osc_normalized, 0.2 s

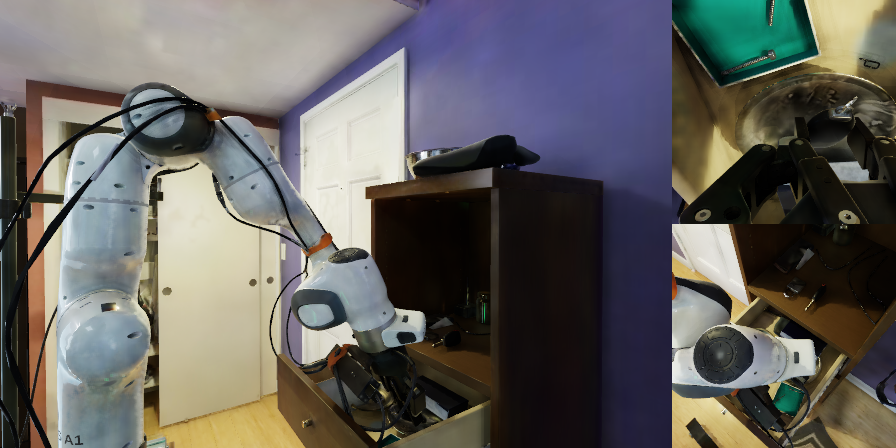R 513 -119 140, 42 0 -91, 3 100 1, 34. Camera 100 -621 511, 45 90 -1, 90 -45 0

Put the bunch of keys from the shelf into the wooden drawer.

[0.024, 0.003, -0.017, 0.000, 0.000, 0.000, 1.00]
